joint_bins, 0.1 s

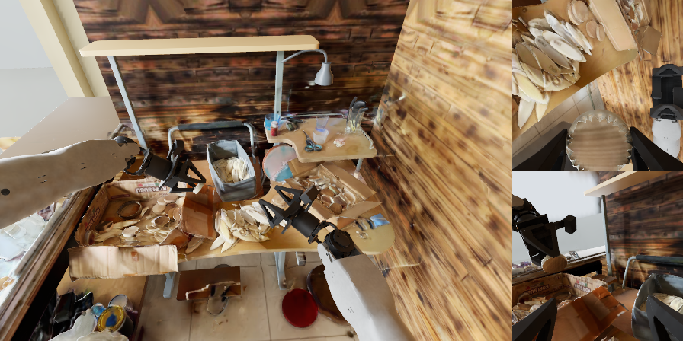R joints -9 -7 16 92 -22 0 34, 644 24 235, 61 75 25, 79 -60 -10, 71. L joints 88 54 -107 -74 118 54 28, 688 231 241, 9 -80 -60, -24 -60 76, 49. Torso joints -345. Base. Camera 154 58 733, 77 1 -64, 0 -100 -1

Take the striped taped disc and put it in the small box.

127 129 128 125 126 135 133 204 126 127 128 128 130 128 133 117 128 128 128 128
